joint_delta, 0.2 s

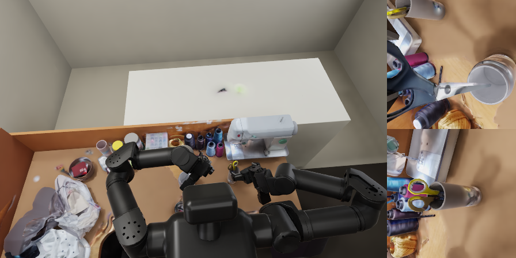R joints 34 -93 -16 -151 71 -26 48, 315 -207 250, 57 20 -80, -36 93 -2, 106. L joints -78 26 -83 -119 -42 -44 -88, 346 -27 274, 46 -17 -87, 65 73 20, 62. Camera -94 38 1325, 53 -2 -85, -8 -100 -2

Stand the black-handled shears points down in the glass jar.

R500500500500500500500501 L527520474491451508532463
